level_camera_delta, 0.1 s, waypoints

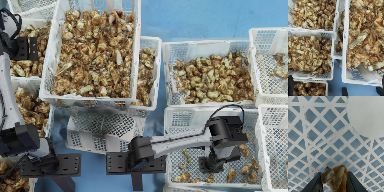R 287 1594 420, -2 100 -1, 100 2 1, 28. L -386 925 613, -3 87 49, 100 1 5, 98. Camera 1627, 0 90 44, 100 0 0

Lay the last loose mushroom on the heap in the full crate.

R511429503500500500497 L500500500
